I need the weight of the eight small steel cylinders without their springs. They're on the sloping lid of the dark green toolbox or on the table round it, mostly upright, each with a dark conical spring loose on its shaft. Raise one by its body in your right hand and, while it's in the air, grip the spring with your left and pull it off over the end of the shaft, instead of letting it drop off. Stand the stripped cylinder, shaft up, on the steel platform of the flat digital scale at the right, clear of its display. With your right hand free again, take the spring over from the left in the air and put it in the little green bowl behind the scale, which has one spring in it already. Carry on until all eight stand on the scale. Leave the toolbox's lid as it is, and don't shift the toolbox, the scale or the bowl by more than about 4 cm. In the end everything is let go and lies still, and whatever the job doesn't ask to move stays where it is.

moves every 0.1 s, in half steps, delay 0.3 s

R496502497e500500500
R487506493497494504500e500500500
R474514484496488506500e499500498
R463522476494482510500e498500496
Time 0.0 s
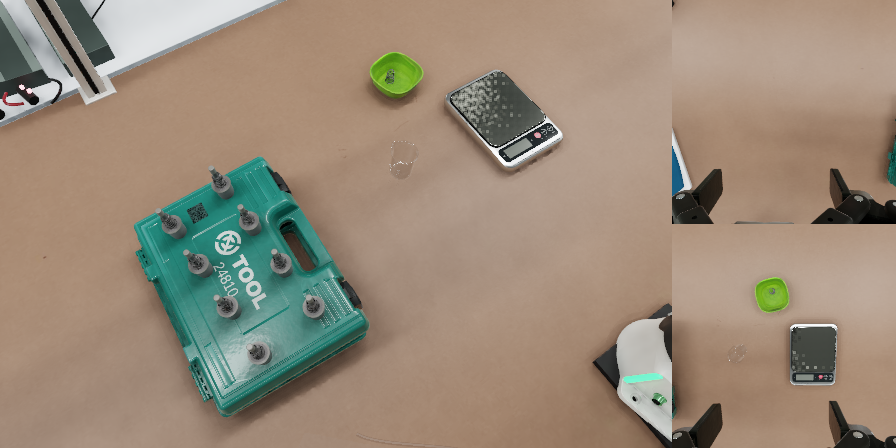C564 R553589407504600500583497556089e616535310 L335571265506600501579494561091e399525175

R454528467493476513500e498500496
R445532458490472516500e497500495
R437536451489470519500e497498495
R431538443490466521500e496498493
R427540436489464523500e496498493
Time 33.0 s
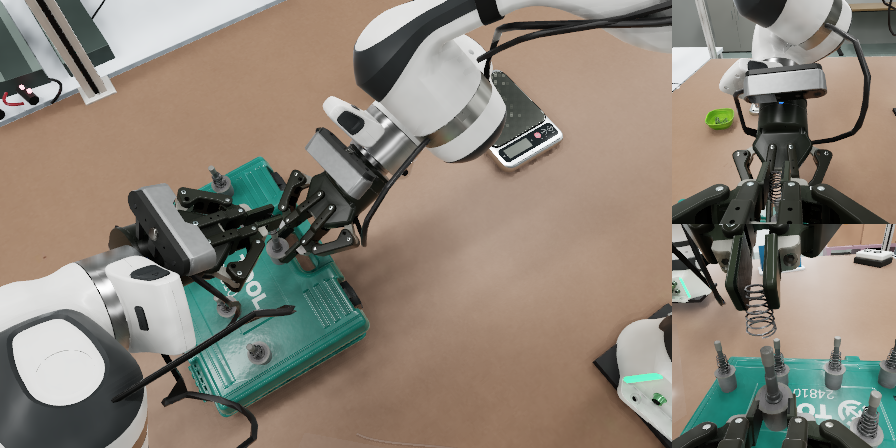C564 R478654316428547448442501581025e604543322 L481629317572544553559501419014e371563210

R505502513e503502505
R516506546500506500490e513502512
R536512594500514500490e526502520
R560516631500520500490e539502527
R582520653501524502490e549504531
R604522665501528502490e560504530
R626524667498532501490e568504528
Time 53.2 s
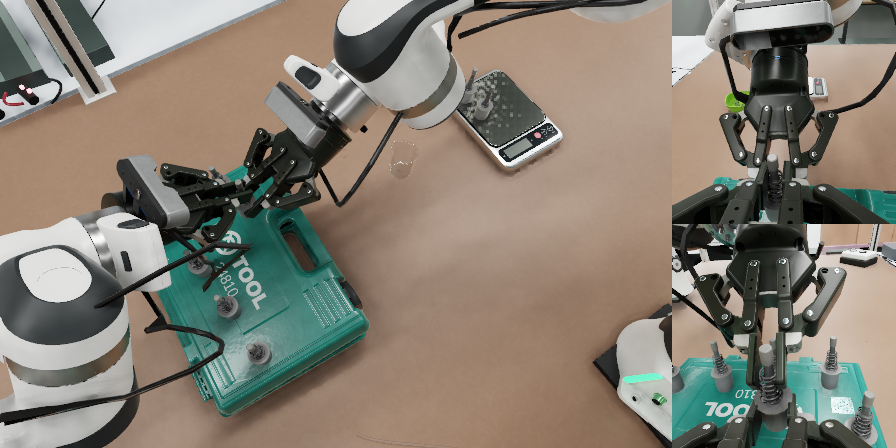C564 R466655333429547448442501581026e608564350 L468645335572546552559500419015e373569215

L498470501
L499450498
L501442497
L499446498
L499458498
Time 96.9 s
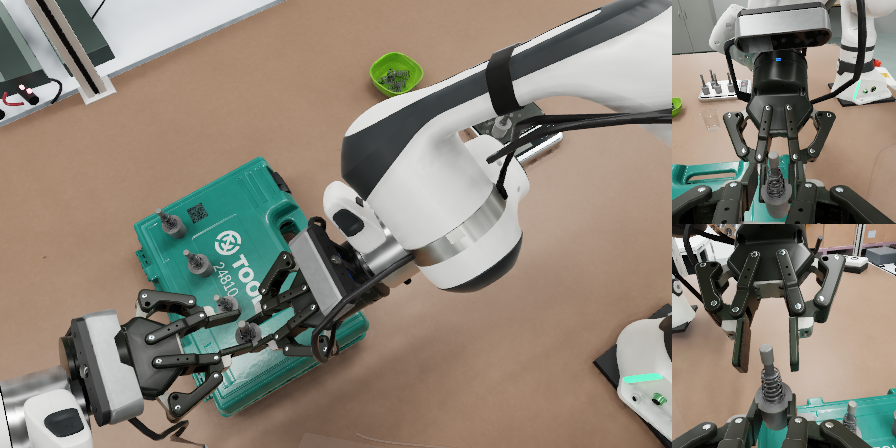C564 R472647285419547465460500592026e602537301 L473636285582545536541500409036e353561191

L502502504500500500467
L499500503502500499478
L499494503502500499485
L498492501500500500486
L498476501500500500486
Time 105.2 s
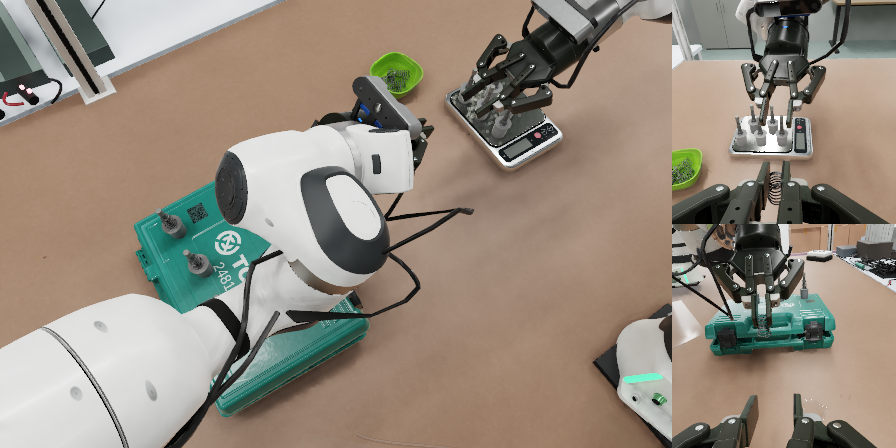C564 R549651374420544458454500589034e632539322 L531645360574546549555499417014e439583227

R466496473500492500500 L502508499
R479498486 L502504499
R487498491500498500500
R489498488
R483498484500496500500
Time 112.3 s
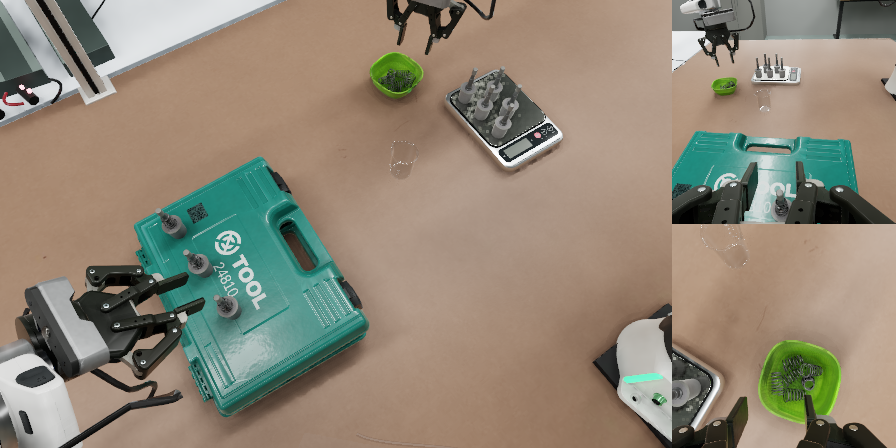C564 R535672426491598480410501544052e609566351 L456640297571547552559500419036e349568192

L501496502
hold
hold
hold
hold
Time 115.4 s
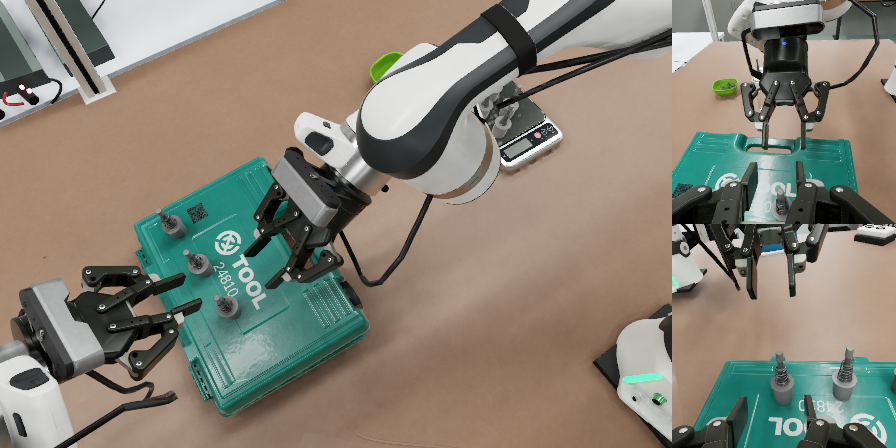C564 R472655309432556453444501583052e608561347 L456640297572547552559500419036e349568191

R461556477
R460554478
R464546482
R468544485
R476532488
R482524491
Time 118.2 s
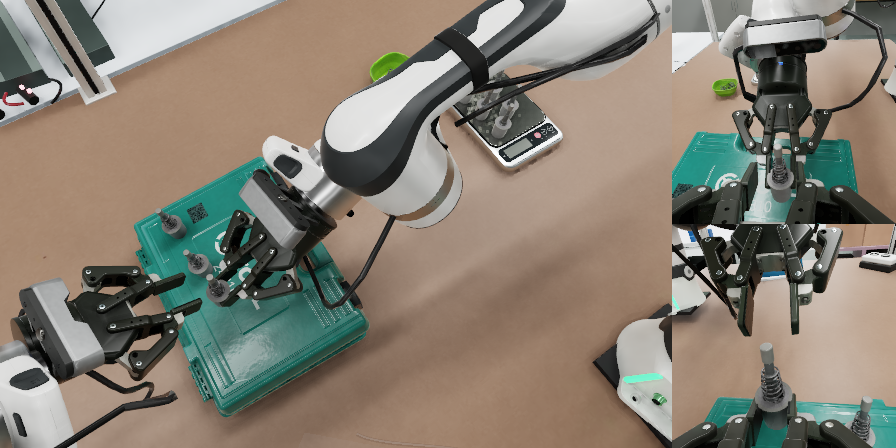C564 R460655301428547448442501581026e601572353 L456640297572547552559500419036e349569193

L514512515
L510506511
L507506505502500499464
L507506505502500499464
L504504503502500499467
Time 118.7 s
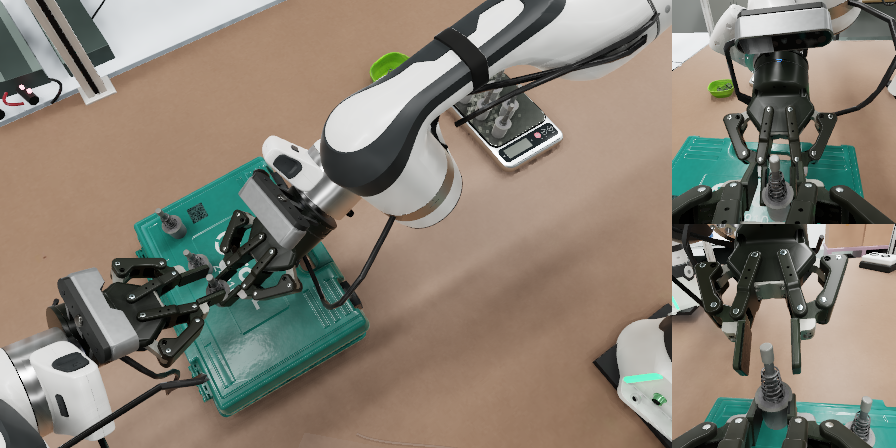C564 R460655301428547448442501581026e601572353 L462644302572546552559500419036e351575199

L501502502500500500477
L498496501500500500486
L498492501499500498486
L500478500499500498486
L499466498
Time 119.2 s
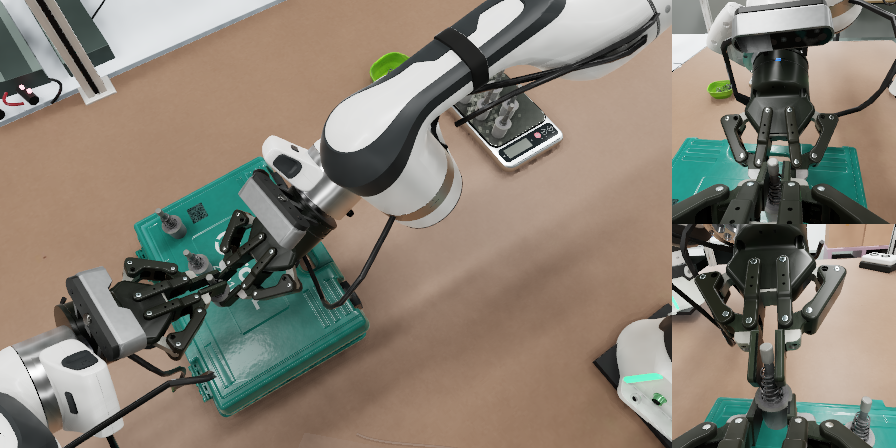C564 R460655301428547448442501581026e601572353 L463645302572545552559500419014e352576201

L498450496
L498440496
L498446496
L498456496
L498480496
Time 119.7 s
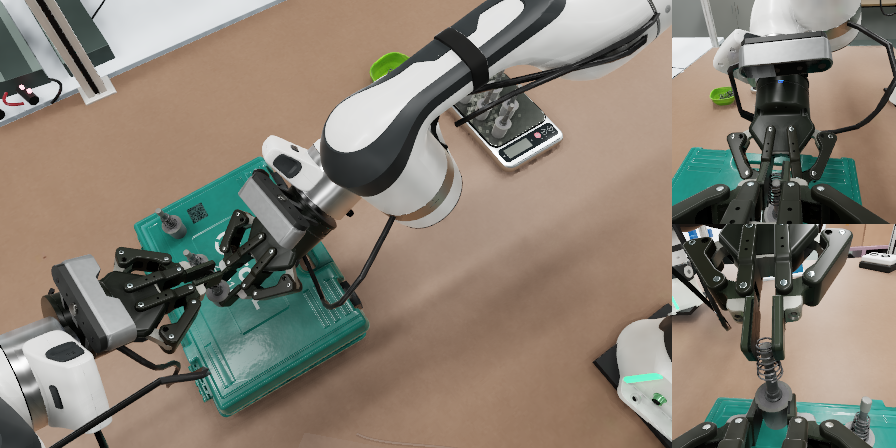C564 R460655301428547449442501581026e601572353 L463636303572545553559500419014e353569198

L497494499
hold
hold
hold
hold
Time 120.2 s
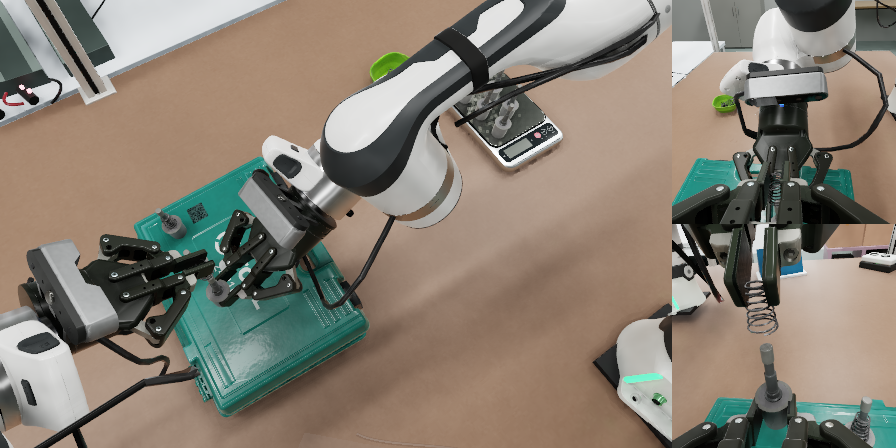C564 R460655301428547448442501581026e602572353 L463628302572545552559500419014e356559193

R500500509e503498501
R500504531e508500503
R500508565e517502507
R505512598497500504490e527504513
R513516623e532506515
R524516645498500505490e537506515
R539518664e541506515
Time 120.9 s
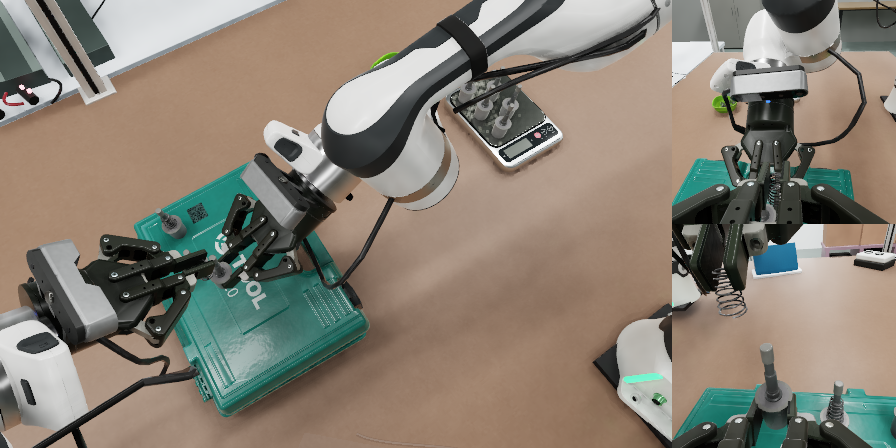C564 R460657313428547449442500582026e605572354 L463629302572545552559500419014e356560193

R561520678498500505490e548506516
R586520687500500504490e554508513
R610518689501500506490e557506511
R634514683e558506509
R655512672501498502490e559506506
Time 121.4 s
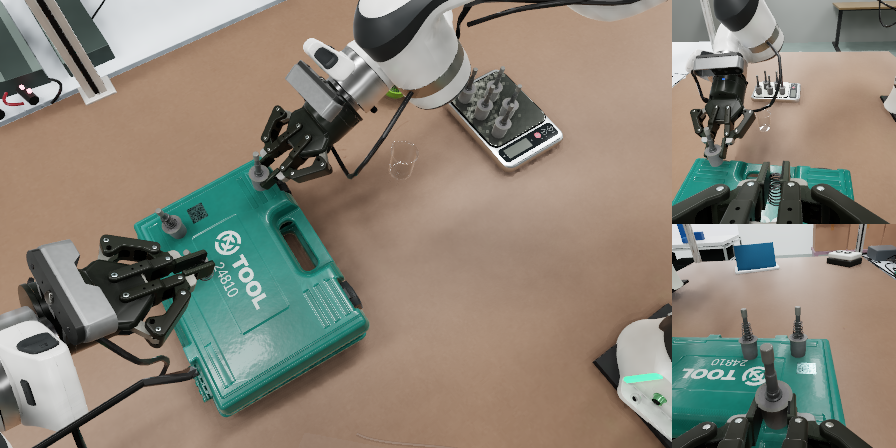C564 R475663359425544450444499583026e617574358 L463629302572545552559500419014e356560193

R676510660e560506503
R690504639e561504500
R694500617500500500490e557504498
R693496593e555502494
R685492568499498498490e550502492
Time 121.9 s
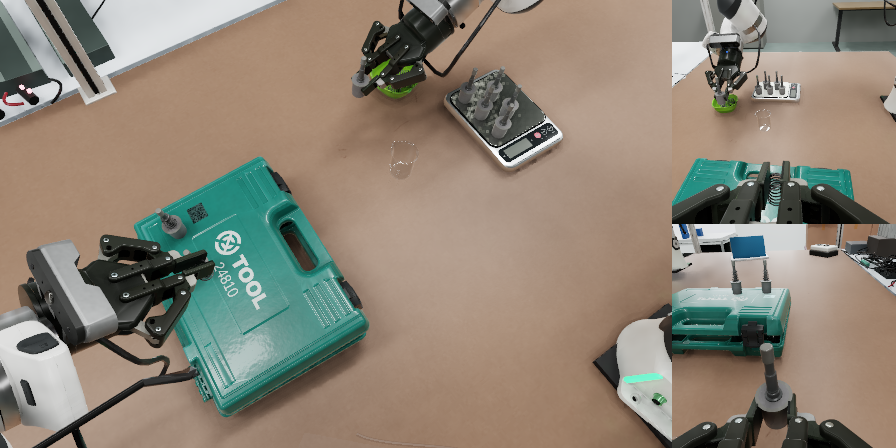C564 R514666401425544451444497583026e632575360 L463629302572545552559500419014e356560193

R671490550e543502492
R646488536499500498490e535502493
R616488522e528500493
R583490509499498498490e520500494
R545494504e511504499
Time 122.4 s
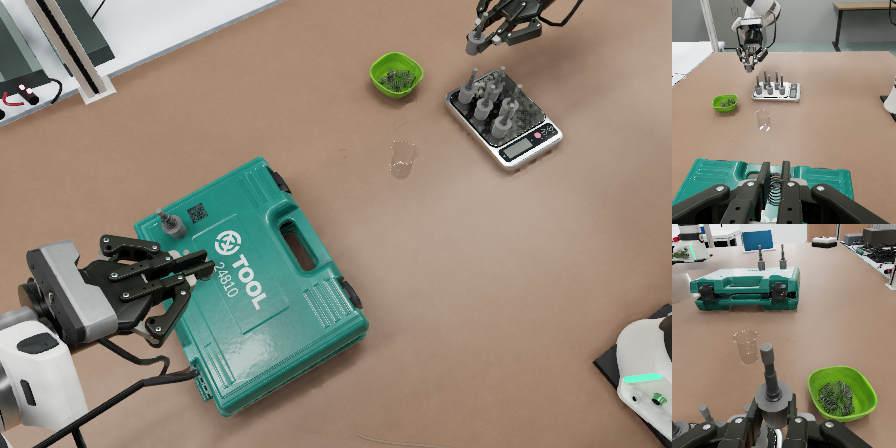C564 R569664423426545451445500583026e646575358 L463629302572545552559500419014e356560193

R510500502e501504502
R494502501
R494502501
R496502502
hold
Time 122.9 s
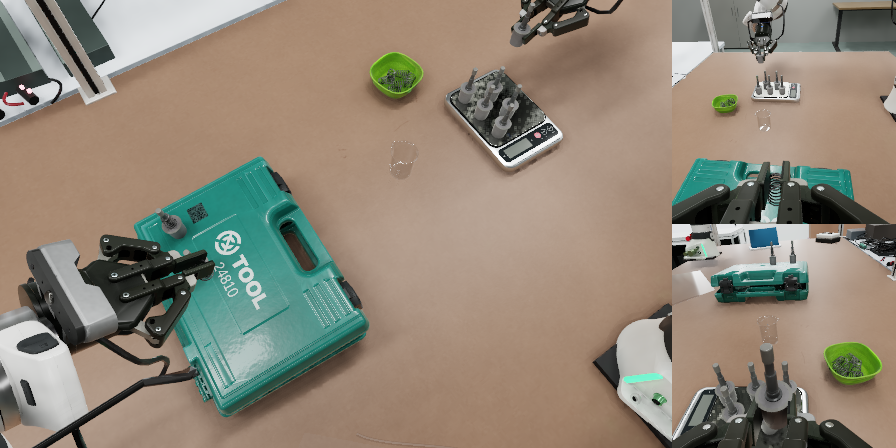C564 R581663424427546450444501583026e650575357 L463629302572545552559500419014e356560193

hold
hold
hold
hold
hold
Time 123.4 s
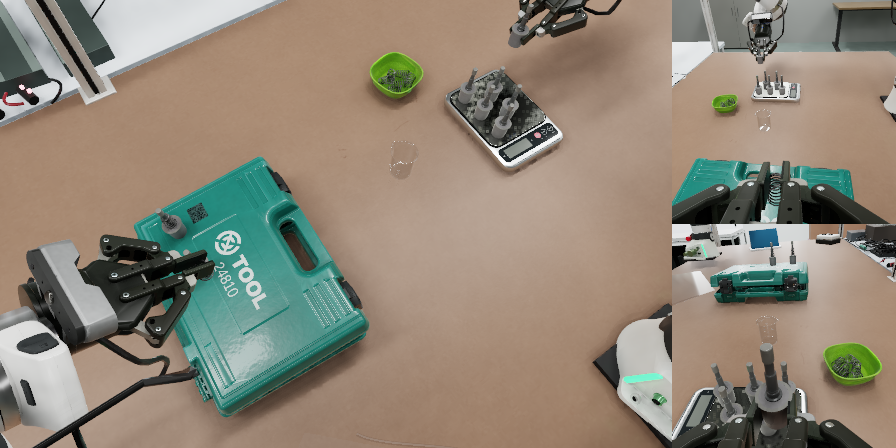C564 R580663424426546450444501583026e650577357 L463629302572545552559500419014e357560195

R500526500 L511502508
R500552500 L522506518
R500572500 L537510533
R501570502 L543510541
R502562504 L543510541
R501562502 L541510540
R501550502 L541512540
R503536501 L542510539
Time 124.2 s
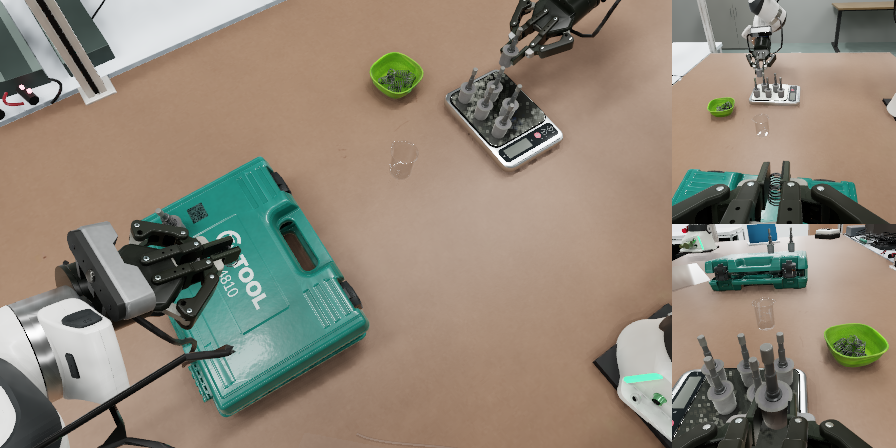C564 R580679424426545450444501583026e650584360 L472631309573545552558500419014e362563203

R503518501500500500514 L542510539
R502512499500500500509 L542510539501500502490
R500508500500500500509 L541512542
L543510541
R504490503 L542508539
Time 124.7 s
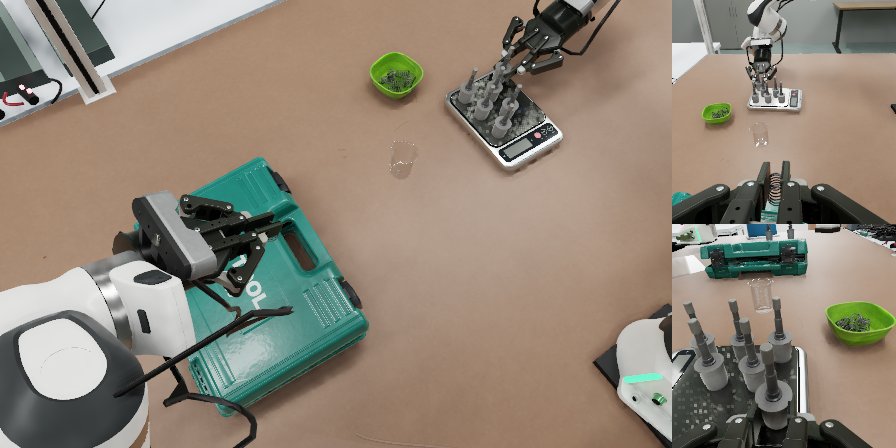C564 R580687424426545450444501583029e650589363 L481633317573545552558500419014e371565212

R504480503 L544508538
R508454503 L542510539498502501490e558492522
R511436504 L543510541e561492518
R513428504 L536504536
R511430504 L532504528
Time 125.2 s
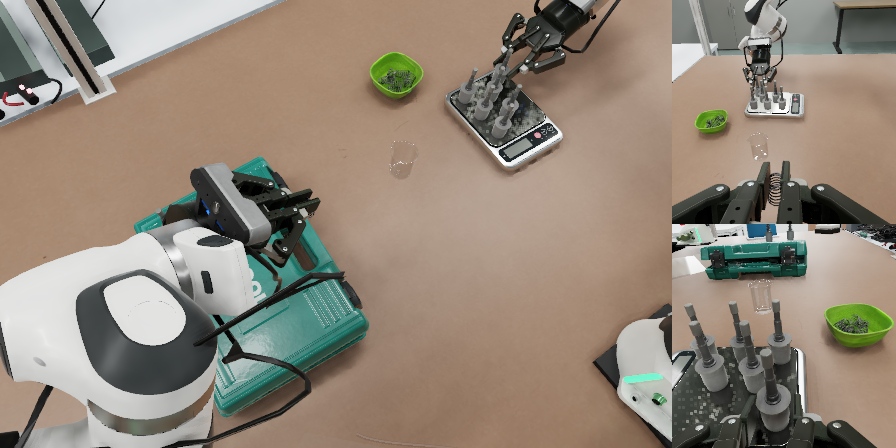C564 R580683425426545450444500583034e650587362 L494637328573545551557500418014e385567220

R510434502 L528508524
R506462499 L515502517
R498462487 L521502519
R485454474 L528504524
R488448477 L530504528
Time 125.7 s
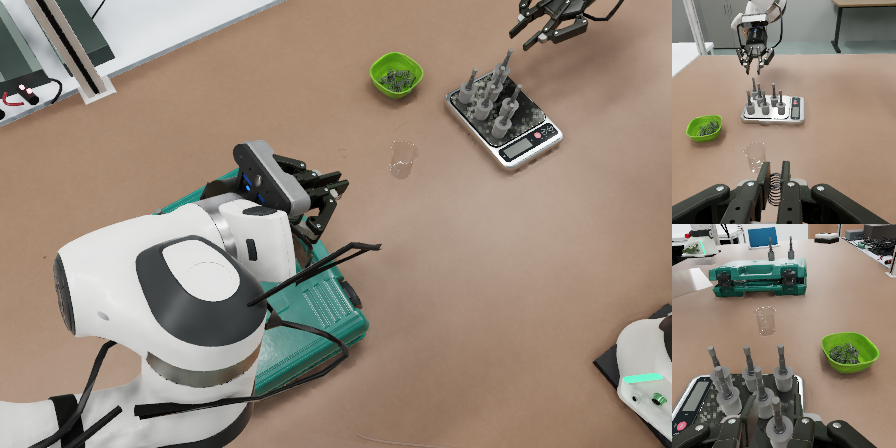C564 R583666427426545450444500583034e650579358 L501639335573546551557500418014e396567224

R480470465 L535504529
R467496454 L537504533
R459500442 L543506541501500502490
R461488446 L546506542
R464488447 L544506538
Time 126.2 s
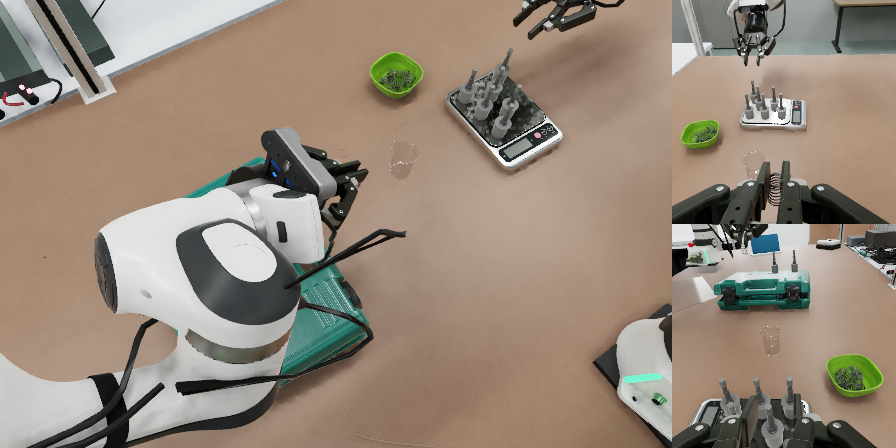C564 R578658419426544450444501583034e649569353 L509641341573546550557499418014e407569226

R464494447 L542506539
R464496447501502502500 L543506541500502500490
R464494447 L546506542
R464494447 L543506541
R462492447 L544506538
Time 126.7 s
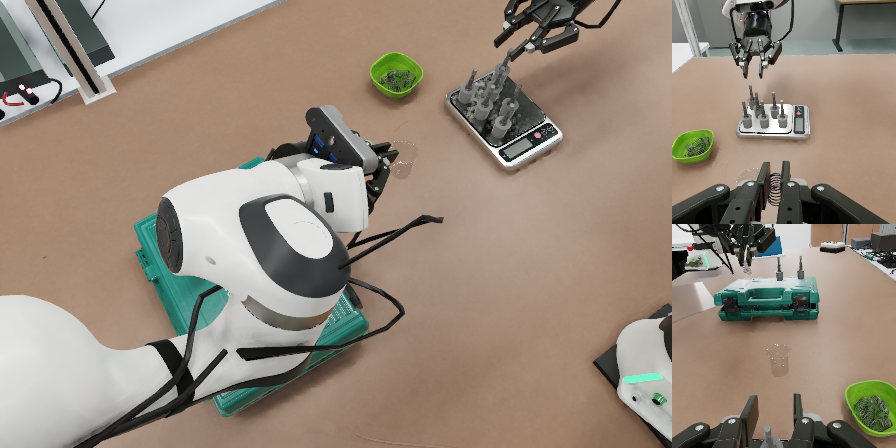C564 R567655405426544450444500583034e646559346 L520644350573547550556500417014e423573227

R462492447 L536502531
R464494447 L529498526
R464494447 L519496520
R464494447 L514498515
R464494447 L508496507
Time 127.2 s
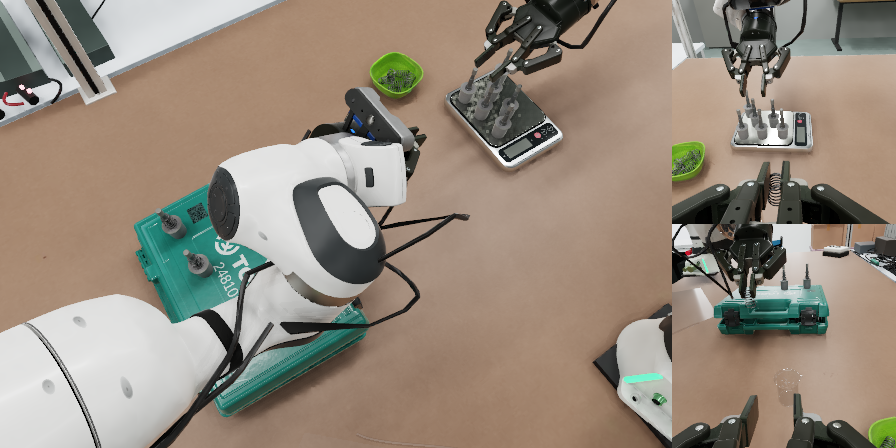C564 R557652392425544450444500583034e642551338 L529646358573547550556500417014e437581227

R464494447500500500500 L504492503
R464494447 L503492501
R465494448 L503492501
R482498469 L503494501
R484498472 L503494501
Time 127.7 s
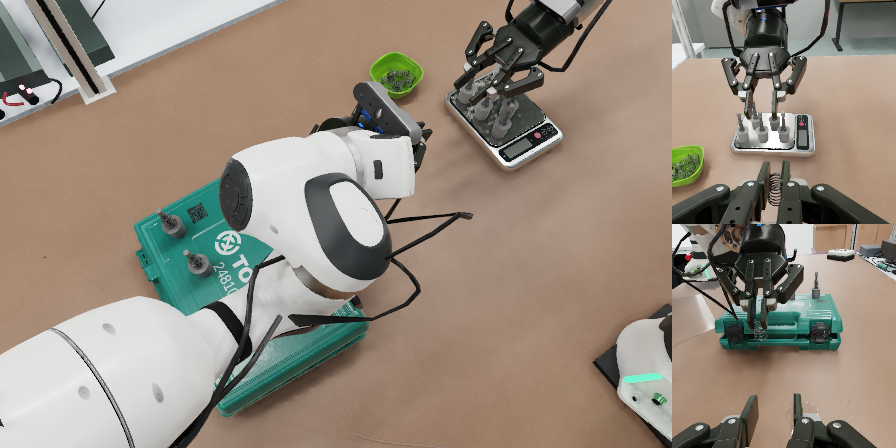C564 R546650378425543449444500583034e636544331 L531646360573547550556500417014e440584227

R481496472 L503494501
R477498464
R487500480
R493500486
R493500486
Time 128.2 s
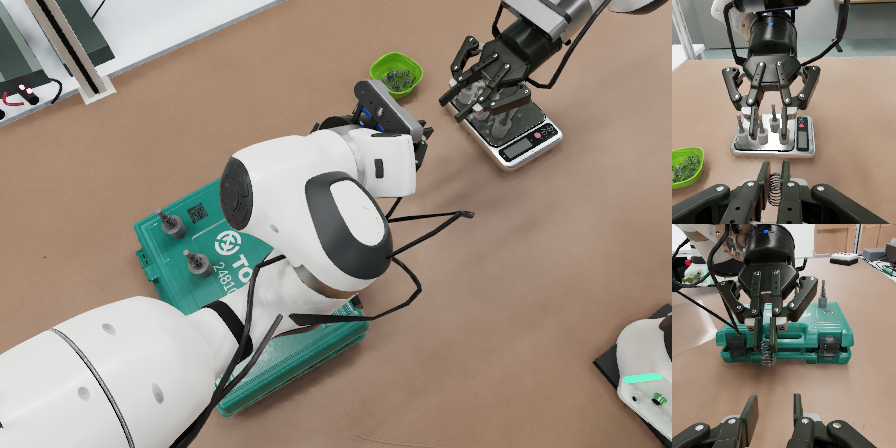C564 R540649369425544450444500583034e632541326 L531646360573547550556500417014e440584227

R490500480
R492500484
R494502488
R494502488
R493502486
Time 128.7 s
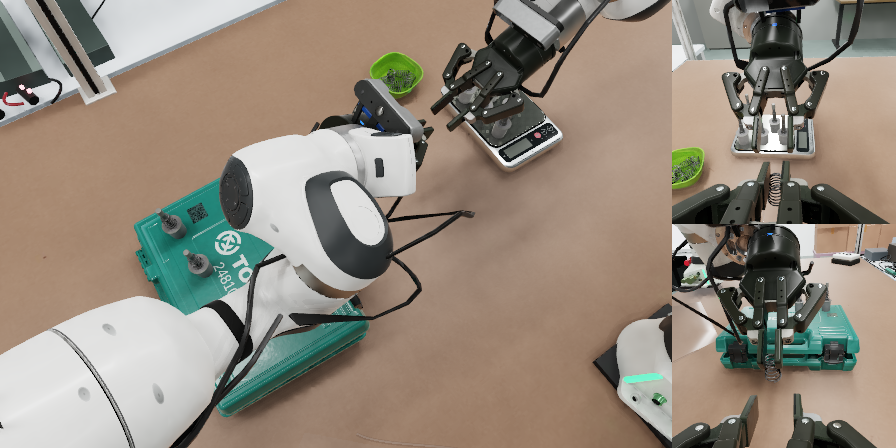C564 R537648366425544450444500583034e630539323 L531646360573547550556500417014e440584227

R494502488
R499502494
R502504499
R504504498
R504504498
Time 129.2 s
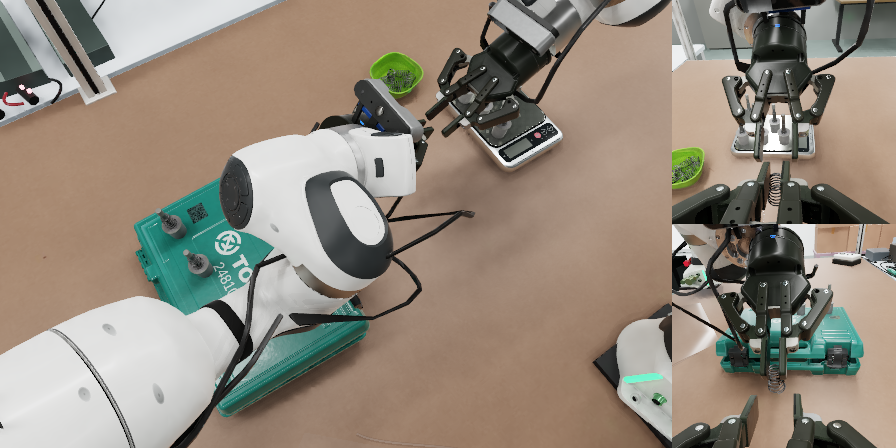C564 R535648363425544450444500583034e628538321 L531646360573547550556500417014e440584227

R504502498
hold
hold
hold
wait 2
R489508492
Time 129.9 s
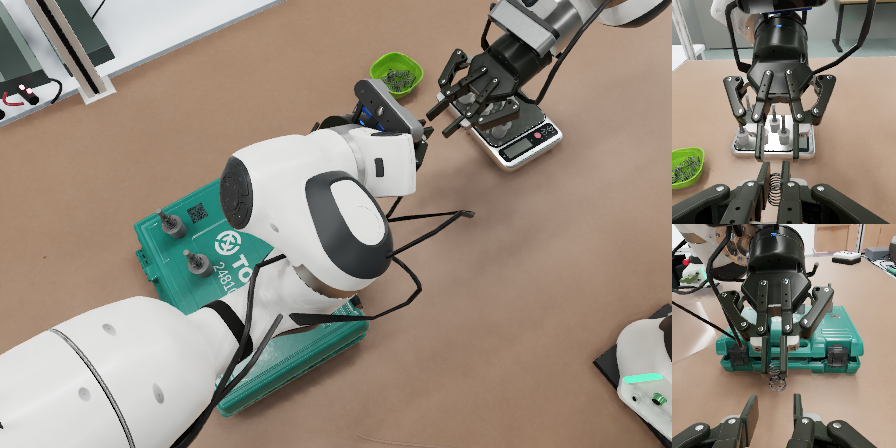C564 R535648363425544450444500583034e628538321 L531646360573547550556500417014e440584227

R476514483
R468520481
R469518484
R479512490
R485510492
R488508495501500502465
R490506498501500502465
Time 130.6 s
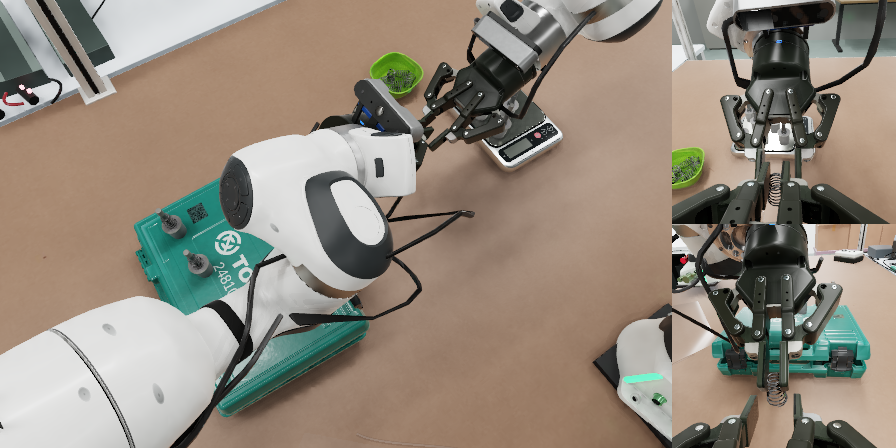C564 R530651359426544450444500583034e627539322 L531646360573547550556500417014e440584227

R496504500498502501469
R496502502498502501479
R497500499500500500482 L500500500500500500523
R497500499500500500482 L500500500500500500523
R505504504500500500482 L500500500500500500523
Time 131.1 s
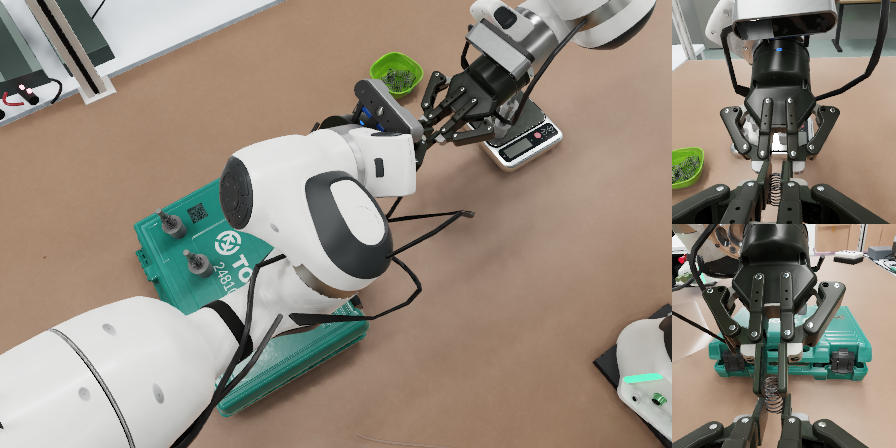C564 R528652358425544450444500583017e627540324 L531646360573547550556500417014e440584227

R513510512 L500500500500500500514
R521518528504496494490
R524524542508490489490
R516524557512486483490 L481500489
R507526562514484479490 L465498480
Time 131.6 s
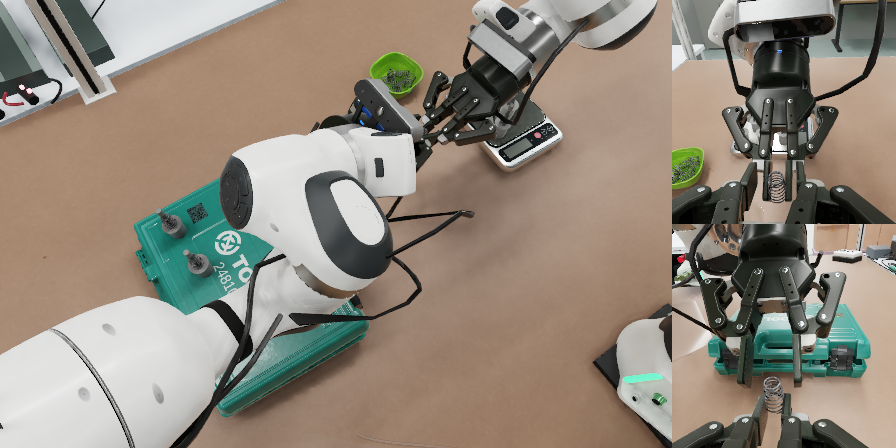C564 R531654361426545450444499583017e628541326 L531646360573547550556500417037e438583227

R502524566516484478490 L446496469
R500524567516484478490 L440494466
R501524569516484478490 L438496462
R500524570517484480490 L440496461
R500522567517484480490 L442494462
